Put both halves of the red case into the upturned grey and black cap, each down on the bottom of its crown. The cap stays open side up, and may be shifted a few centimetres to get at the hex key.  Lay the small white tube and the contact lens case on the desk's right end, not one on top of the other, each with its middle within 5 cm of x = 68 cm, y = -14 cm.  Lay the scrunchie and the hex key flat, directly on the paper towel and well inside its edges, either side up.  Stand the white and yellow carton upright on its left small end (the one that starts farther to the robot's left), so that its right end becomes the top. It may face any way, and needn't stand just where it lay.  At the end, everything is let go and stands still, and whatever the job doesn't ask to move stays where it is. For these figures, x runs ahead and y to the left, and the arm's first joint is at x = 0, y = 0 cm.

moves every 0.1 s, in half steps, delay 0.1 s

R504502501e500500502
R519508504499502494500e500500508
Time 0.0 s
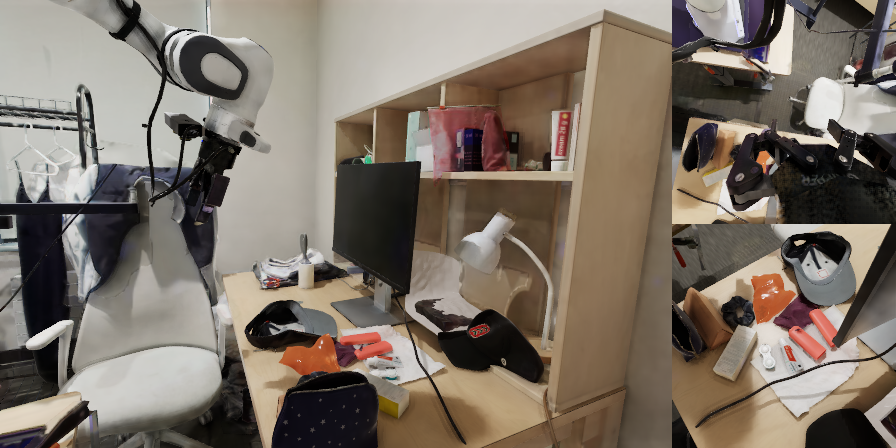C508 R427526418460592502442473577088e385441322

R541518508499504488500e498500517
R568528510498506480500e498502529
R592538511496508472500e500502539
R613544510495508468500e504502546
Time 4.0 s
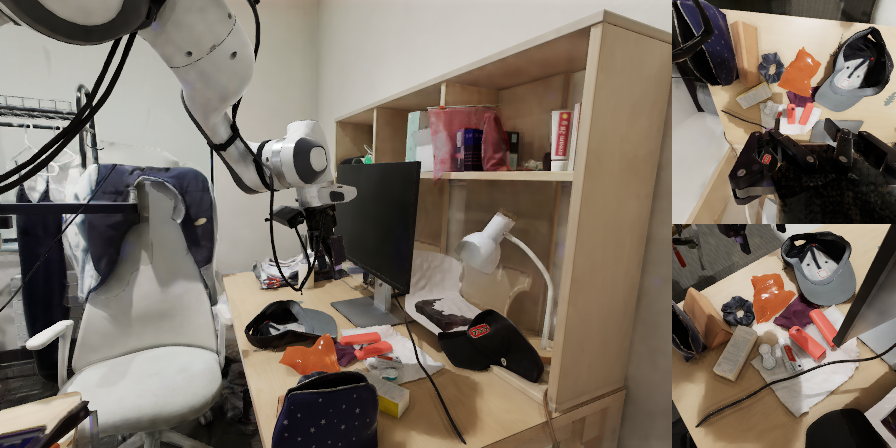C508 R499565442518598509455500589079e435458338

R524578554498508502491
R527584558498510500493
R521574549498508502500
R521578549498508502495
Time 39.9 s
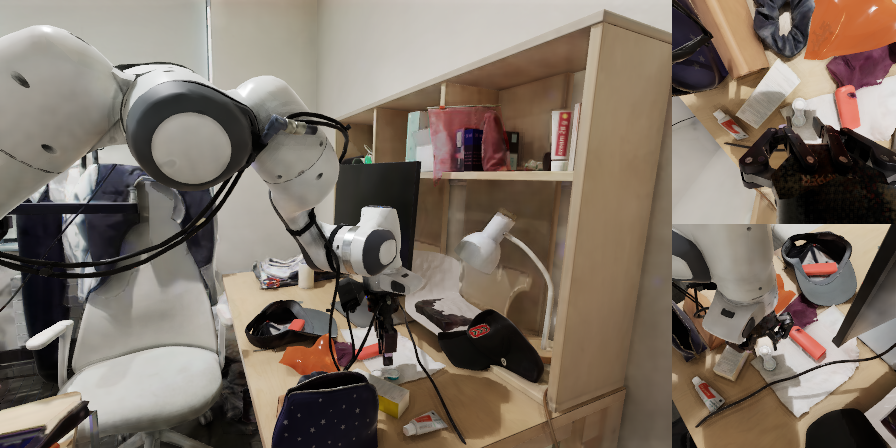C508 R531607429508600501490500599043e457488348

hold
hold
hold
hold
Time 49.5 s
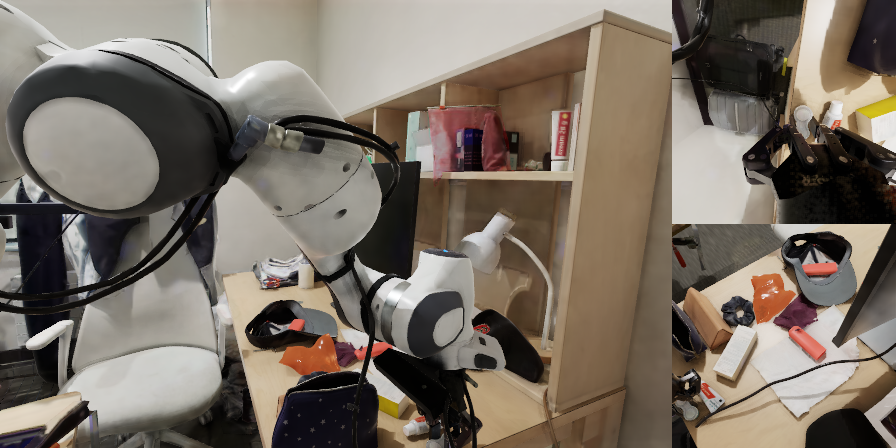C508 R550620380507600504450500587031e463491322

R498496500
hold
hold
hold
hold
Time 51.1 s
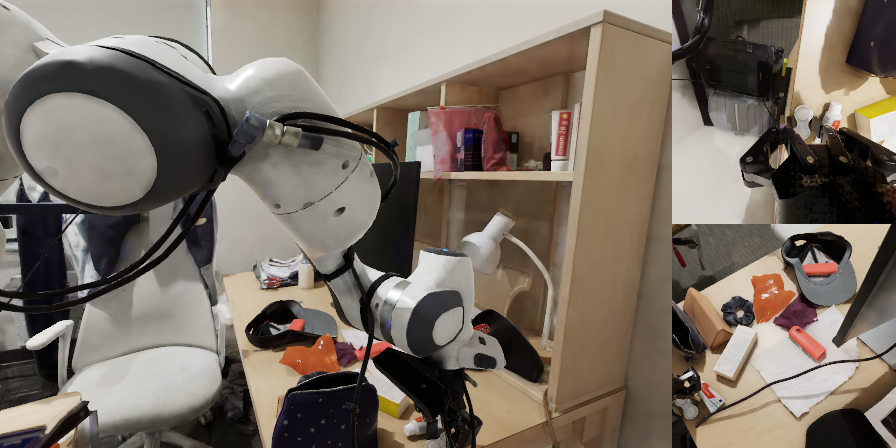C508 R549619379507600504451500587041e463490322

R499500504
R501500504
hold
hold
hold
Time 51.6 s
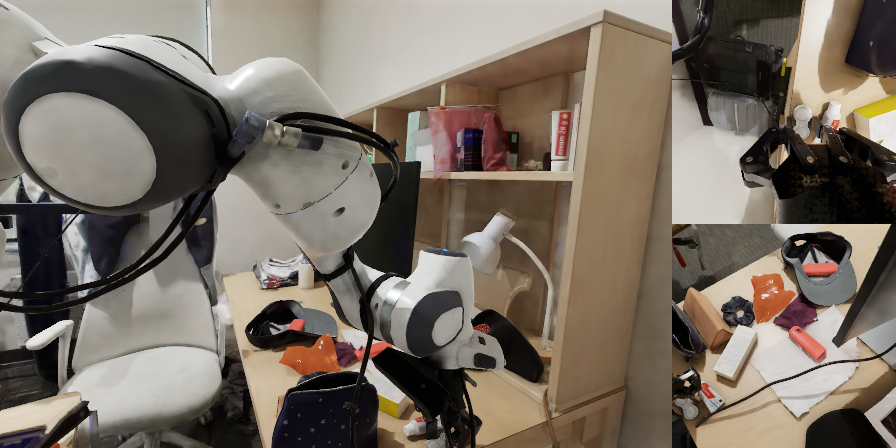C508 R549619380507600504450500587041e463489321

hold
R500462500
R500424502
R492392518500500498500
R482374529
R465404548496500499504
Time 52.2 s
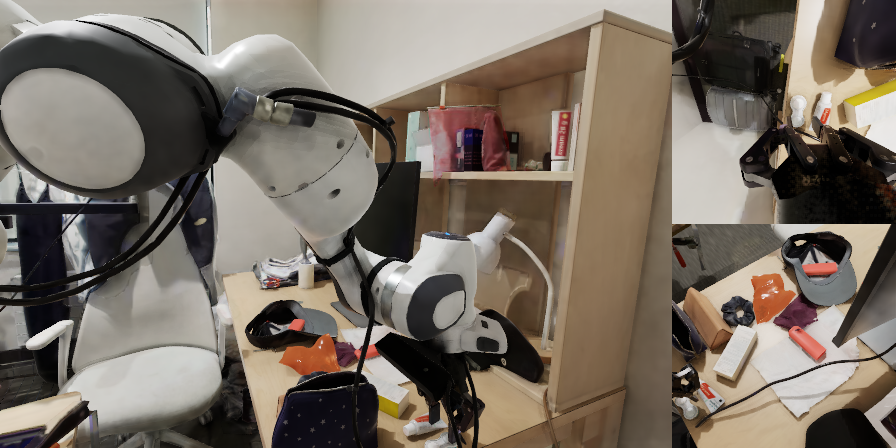C508 R551608383509599508450498587041e460485321

R455438565496500499500
R450472574
R464494553496506499500
R469502558496506499500
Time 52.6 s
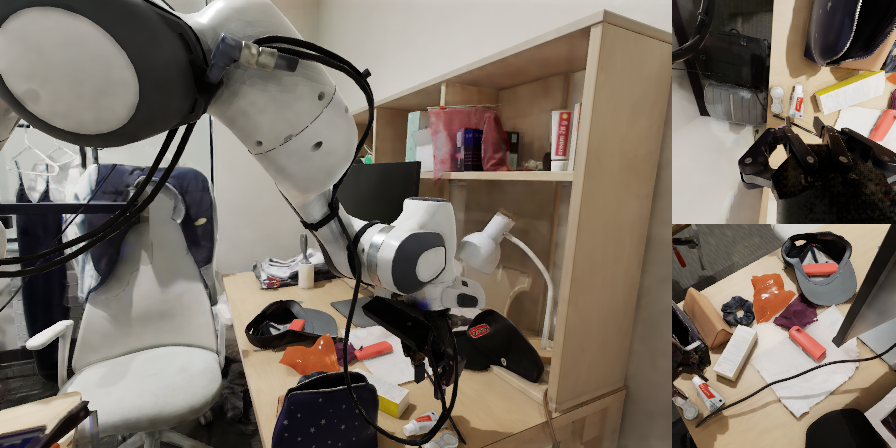C508 R544600394509599508448498585045e457479324

R474502561497508497500
R475500573497508495500
R484500557497506495500
R484498561497506495500
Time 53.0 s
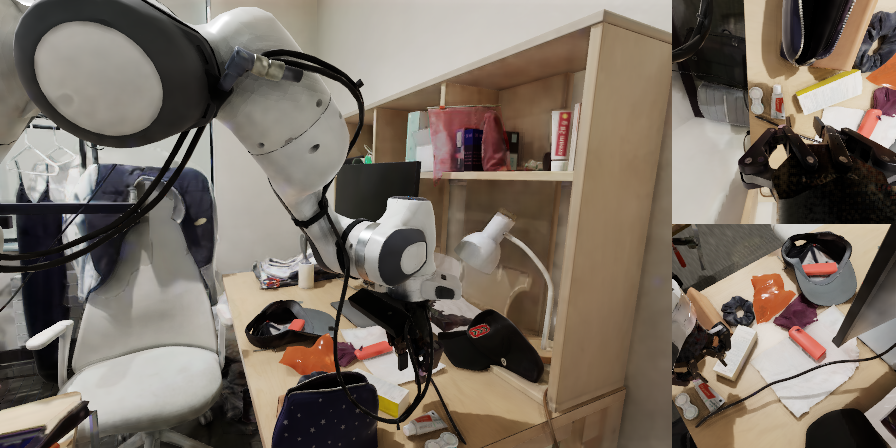C508 R538600405508599509448497586045e456479329

R487498562496506493500
R487498572496506491500
R496500556496506491500
R495500562496506491506
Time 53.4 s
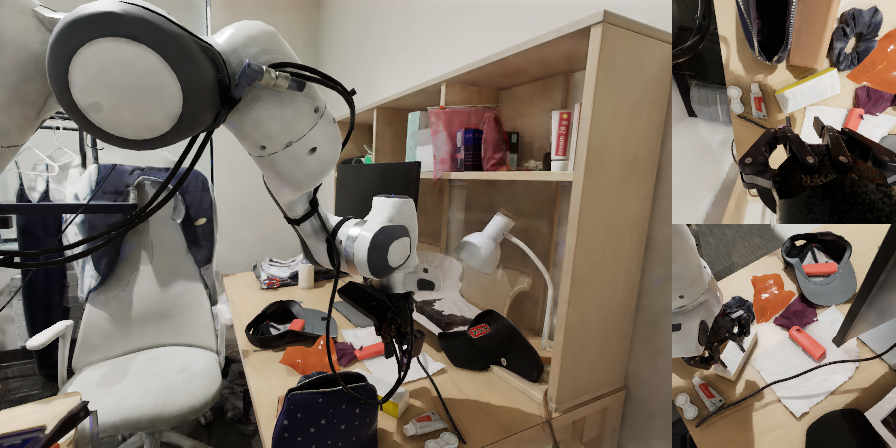C508 R533600415509599509448497586045e456479333

R496498566496506491506
R494498577498506490500
R503500561496506491500
R500502567498506490500
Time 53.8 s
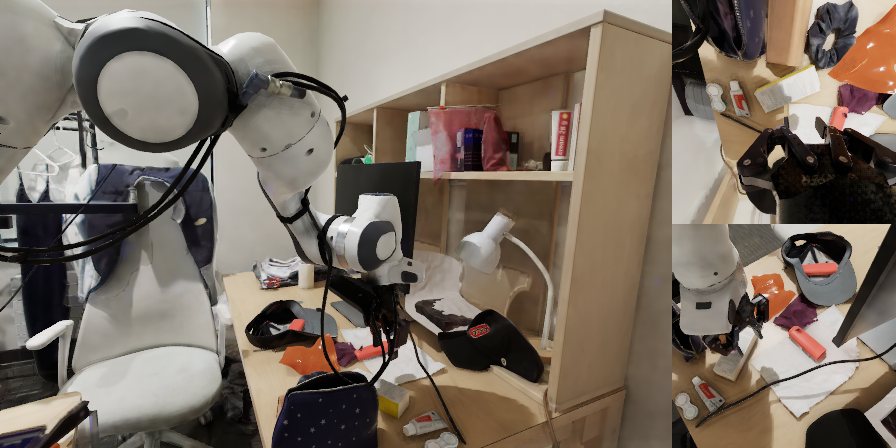C508 R528599425510599510448497586051e454479338

R499506572498506492500
R495508583498506492500
R502510567498506492500
R503516573498506492504
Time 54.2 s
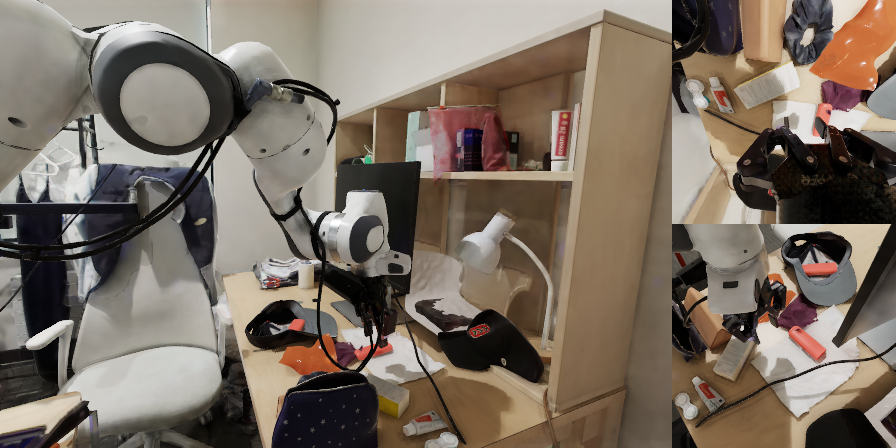C508 R524598435512599510448497585051e453480344

R507522578498506492500
R507524582498506492500
R509524572497506495500
R521534561497506495500
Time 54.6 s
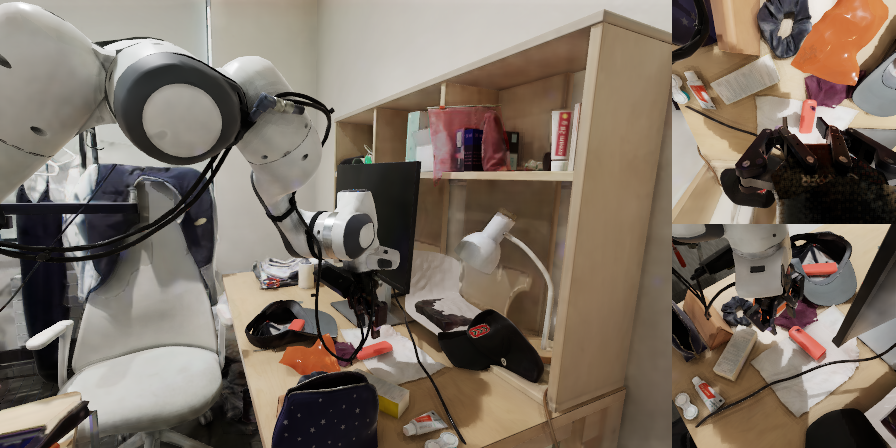C508 R521598445514598512448497585055e453482349

R533538548497508495500
R539542539497508495500
R540542532495508495500
R535540529495506495500
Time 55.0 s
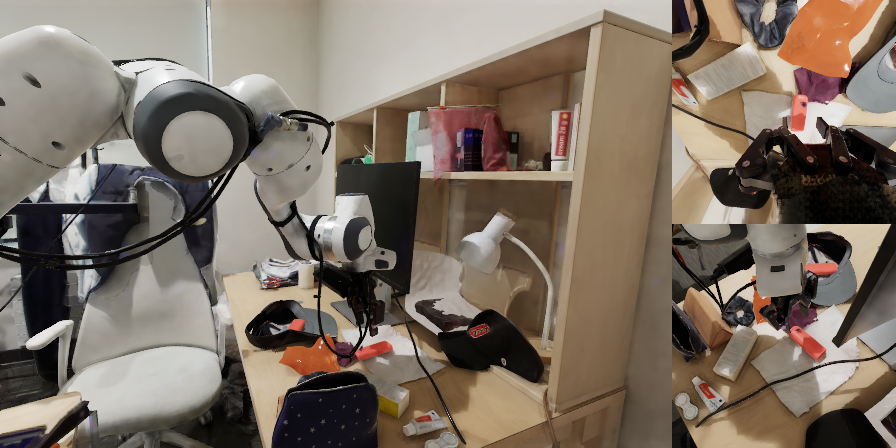C508 R522601451515598512448497585055e454487353

R533534528495506495500
R530532524495506495500
R527530523495506495500
R527530521495506495500
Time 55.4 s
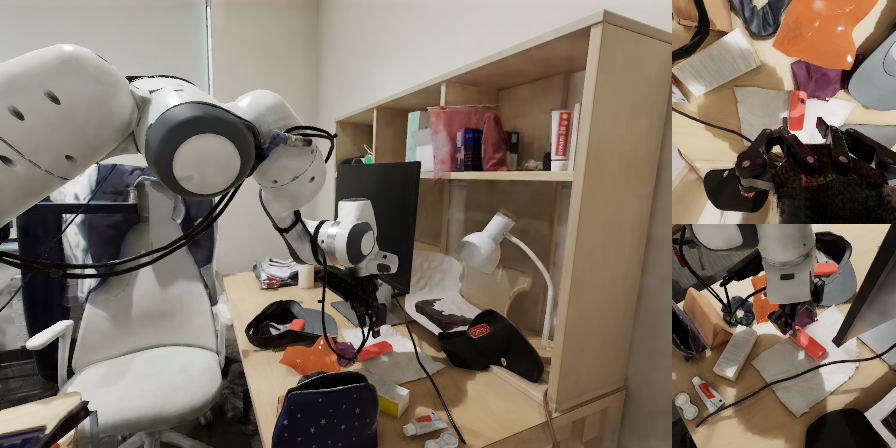C508 R524604454515598513448497585055e454491356

R527528519495506495500
R523526513493506495500
R522522508493506495500
R519520504493506495500
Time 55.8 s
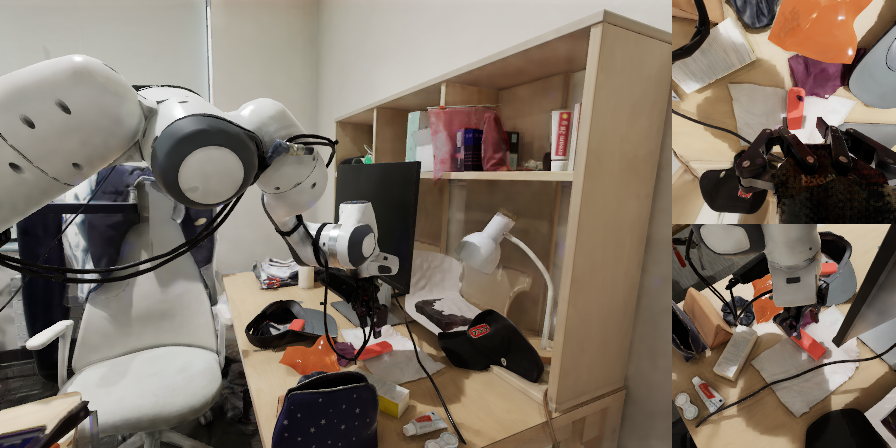C508 R525605456515598513448496586055e455493357

R519518502493506495500
R519518502493506495500
R517516504495506497500
R514510507
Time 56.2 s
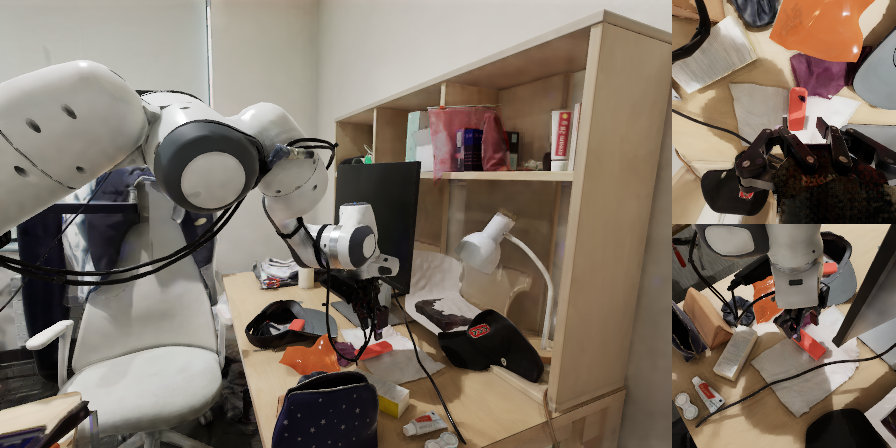C508 R526607456516598510449499586055e455495359

R511502506
R509496502
R504494499
R500494498
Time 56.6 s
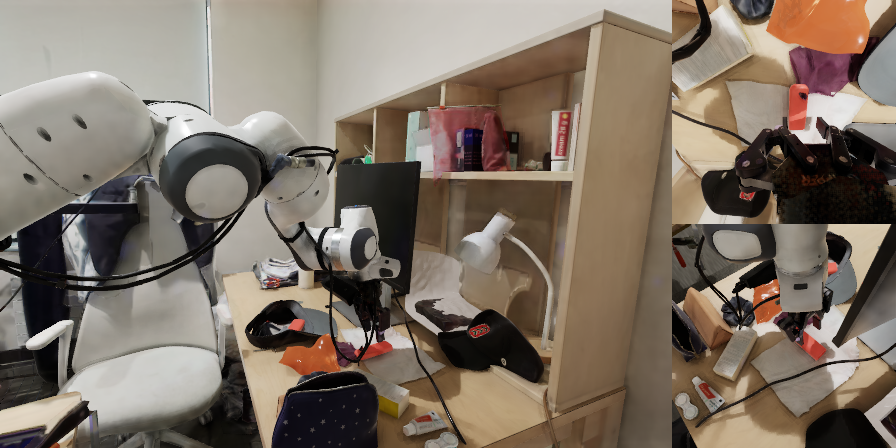C508 R528608457517598510451500587055e455497360

R497498497
R495498497
R495498497
R495498497
R495498497
R495498497
R495498497
R495498497
R495498497
R495498497
R495498497
R497496497
R498496498
